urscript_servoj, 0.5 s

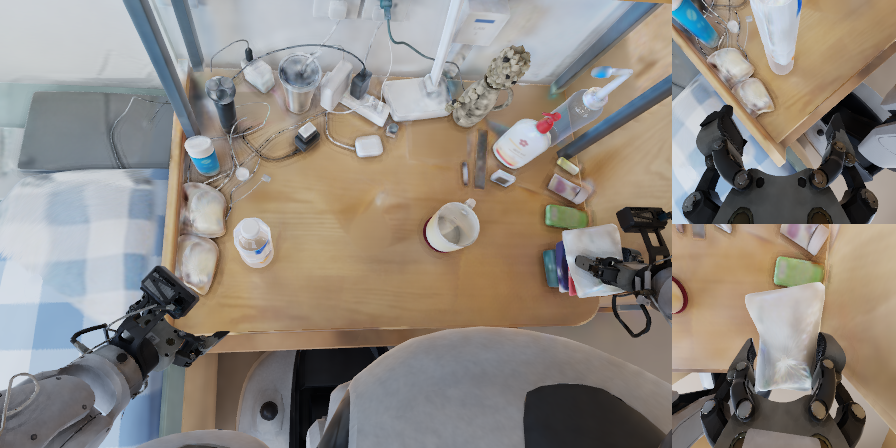R joints -139 -49 129 -132 -37 6 59, 252 -417 110, 46 1 -89, 0 -100 0, 78. L joints 75 24 -5 -133 38 8 26, 175 318 137, 54 -45 -71, -64 -77 0, 112. Camera 139 182 834, 24 -12 -96, -3 -99 12
servoj([-2.4271, -0.8536, 2.2443, -2.3105, -0.6512, 0.1128, 1.0326]) # right
rq_move(89) # right
servoj([1.3049, 0.4138, -0.0941, -2.3258, 0.6573, 0.1351, 0.4461]) # left
rq_move(18) # left

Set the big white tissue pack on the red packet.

servoj([-2.4257, -0.8498, 2.2396, -2.3116, -0.6549, 0.1196, 1.0375]) # right
rq_move(33) # right
rq_move(17) # left
